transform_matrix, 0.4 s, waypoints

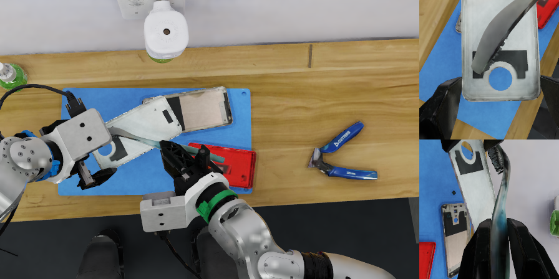R 252 27 164, 65 59 -48, 56 6 83, 14. L 259 126 119, 26 -50 -82, -87 -48 2, 69. Camera 144 9 864, 18 -6 -98, 1 -100 6
right matrix: -0.515 0.558 0.651 0.252 0.807 0.061 0.587 0.027 0.288 0.828 -0.482 0.164; gripper: 0.014
left matrix: 0.411 -0.874 0.258 0.259 -0.715 -0.485 -0.504 0.126 0.566 0.023 -0.824 0.119; gripper: 0.069

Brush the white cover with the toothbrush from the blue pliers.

right matrix: -0.503 0.558 0.660 0.255 0.812 0.042 0.583 0.024 0.297 0.829 -0.474 0.165; gripper: 0.000
left matrix: 0.411 -0.874 0.257 0.259 -0.715 -0.484 -0.505 0.126 0.566 0.024 -0.824 0.119; gripper: 0.028
